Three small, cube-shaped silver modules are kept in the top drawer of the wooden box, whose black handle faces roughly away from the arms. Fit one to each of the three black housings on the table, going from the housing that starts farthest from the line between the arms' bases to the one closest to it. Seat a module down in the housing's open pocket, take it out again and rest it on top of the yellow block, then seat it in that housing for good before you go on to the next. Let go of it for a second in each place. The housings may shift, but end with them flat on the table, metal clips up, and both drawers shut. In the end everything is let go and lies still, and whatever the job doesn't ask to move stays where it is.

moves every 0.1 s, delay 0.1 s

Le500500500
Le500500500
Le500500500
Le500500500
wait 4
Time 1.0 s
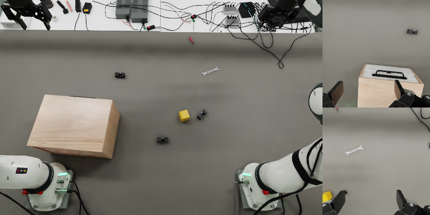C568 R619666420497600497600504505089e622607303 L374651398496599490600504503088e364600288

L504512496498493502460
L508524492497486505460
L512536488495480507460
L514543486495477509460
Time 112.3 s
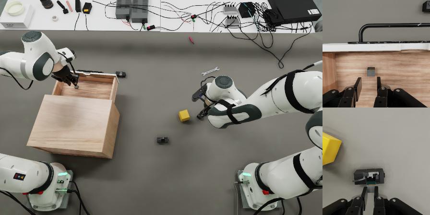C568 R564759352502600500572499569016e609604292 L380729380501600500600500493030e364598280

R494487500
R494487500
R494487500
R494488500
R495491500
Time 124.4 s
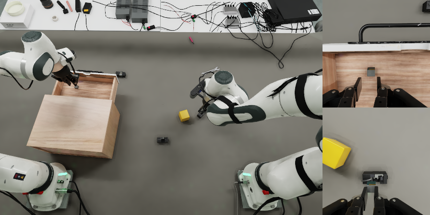C568 R558749354501600502569498573016e611602286 L380729380500600500600500493030e364598280

R453482487497501501490
R458485488497502501490
R458490489497502501490
R460494490497501500490
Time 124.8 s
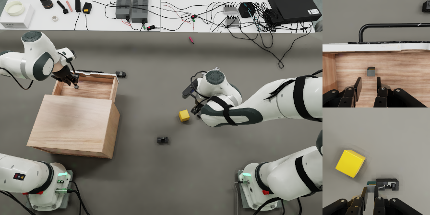C568 R548746352500600503568498573016e610602285 L380729380500600500600500493030e364598280

R463496491496501500490
R471496492496501500490
R475497494497501499490
R478497494
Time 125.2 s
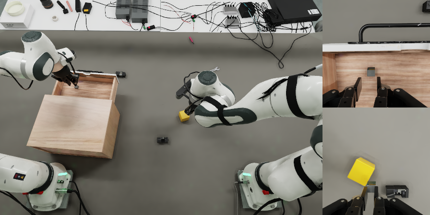C568 R541746351499600502569499572016e607603288 L380729380500600500600500493030e364598280

R478497493
R479497493
R482496493
R485498494
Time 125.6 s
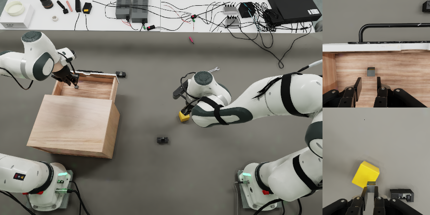C568 R537748350499600501570500572016e605605290 L380729380500600500600500493030e364598280

R488499495
R489501495
R489499496
R489497496
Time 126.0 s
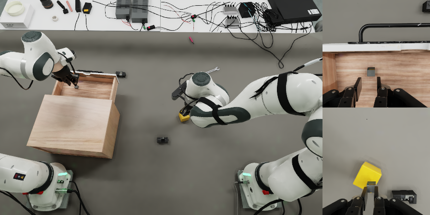C568 R537750350500600500570499572016e604605291 L380729380500600500600500493030e364598280

R488494497
R488493497
R489492497
R489492497
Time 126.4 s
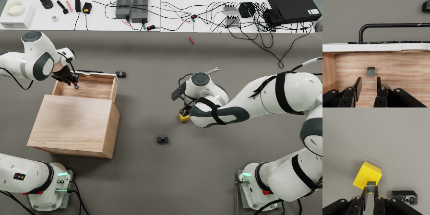C568 R536750350500600500570500572016e603606292 L380729380500600500600500493030e364598280

R491493496
R495495496
R499497497
R501499499
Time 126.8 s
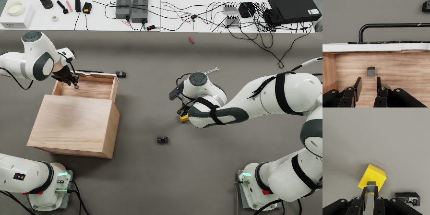C568 R533748349500600501569500572016e603606292 L380729380500600500600500493030e364598280

R502499500
hold
hold
Re501500499
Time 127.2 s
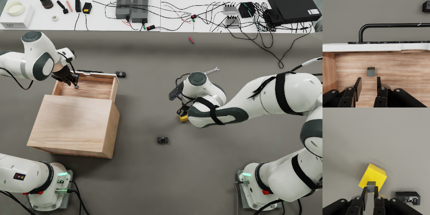C568 R534748349501600500569500572016e603606292 L380729380500600500600500493030e364598280

R500500500e500500500
Re500500500
Re500500500
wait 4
R500502500
R500503500
R500505500
R500506500
R500508500
R500509500
R500510500
R499510501
R499510502
R498509502
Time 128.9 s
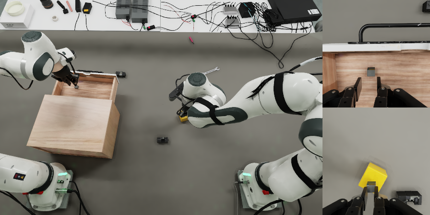C568 R534750348501600499570500572016e603606292 L380729380500600500600500493030e364598280

R498509503
R498509503
R498508504
R498507504
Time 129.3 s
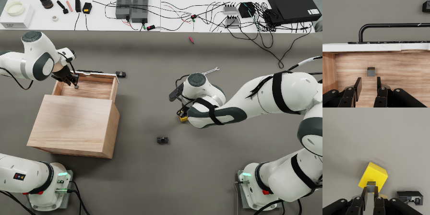C568 R534751348501600499570500572016e602606293 L380729380500600500600500493030e364598280

R498506504
R497505504
R497505504
R498505503
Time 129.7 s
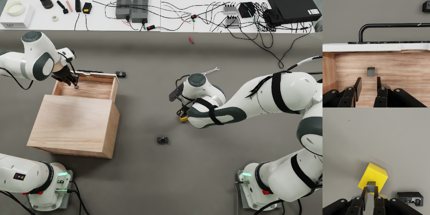C568 R534751349501600499570500572016e602607293 L380729380500600500600500493030e364598280

R499504501
R500502500
hold
hold
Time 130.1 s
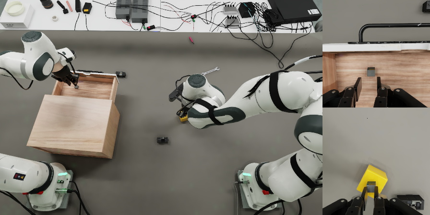C568 R534753349500600500569500572016e601607294 L380729380500600500600500493030e364598280

hold
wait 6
R500498500500500500515
R500498500500500500515
R500498500500500500515
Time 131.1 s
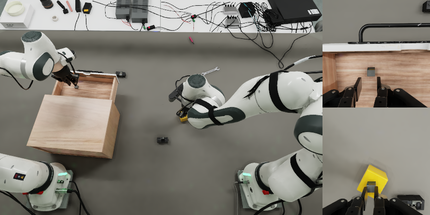C568 R533753349500600500569500572019e601607294 L380729380500600500600500493030e364598280

R500498500500500500508
hold
hold
hold
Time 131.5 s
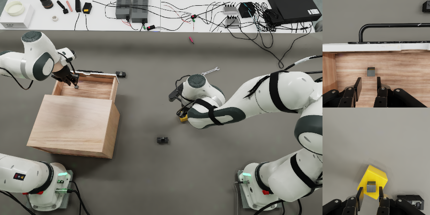C568 R533752349500600500569500572031e601607294 L380729380500600500600500493030e364598280

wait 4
R501501499
R501502499
R501503499
R501503498
R501504498
R501505498
R502505498
R502506498
R502506498
R502506498
R502506498
R502506499
R501505499
R500505500
R499504501
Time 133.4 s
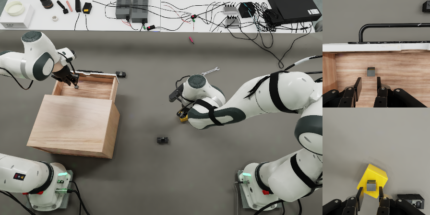C568 R534753349501600500569500572031e601607294 L380729380500600500600500493030e364598280

R498503501
R498502502
R498501502
R498500502
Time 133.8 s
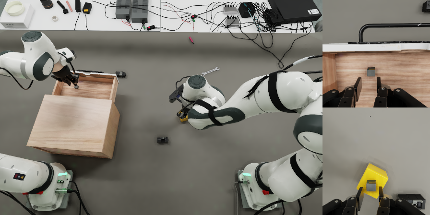C568 R534754348501600499569500572031e601607295 L380729380500600500600500493030e364598280

R498499501
hold
hold
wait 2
R500499501500500500469
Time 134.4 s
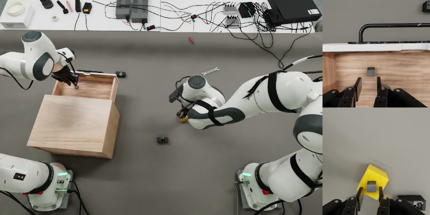C568 R534754349500600500569500572031e601607295 L380729380500600500600500493030e364598280

R500499501500500500469
R500499501500500500470
R500499501500500500484
R500499501500500500484
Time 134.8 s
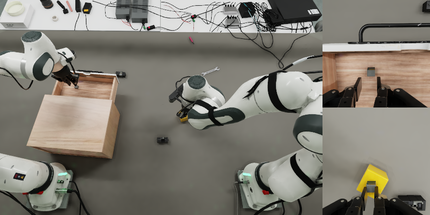C568 R534754349500600500569500572016e601607295 L380729380500600500600500493030e364598280

R500499501500500500484
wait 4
R501497499
R501493499
R502487499
R503480498
R512477498
R522474498
R536480499
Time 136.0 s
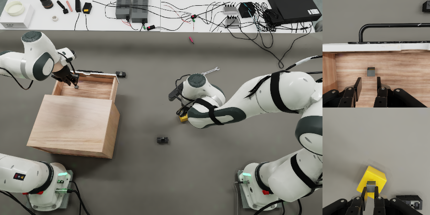C568 R533751350500600501570499572016e602606293 L380729380500600500600500493030e364598280

R548487499
R545493496
R547499495
R545501495
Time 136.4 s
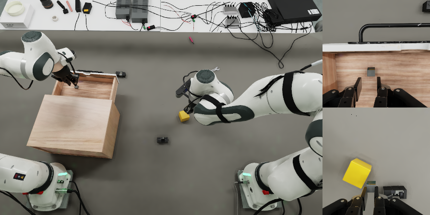C568 R544748353502600501570498571016e606604290 L380729380500600500600500493030e364598280

R538502495
R535504495499499503490
R531505495500499503490
R528505495500499503490
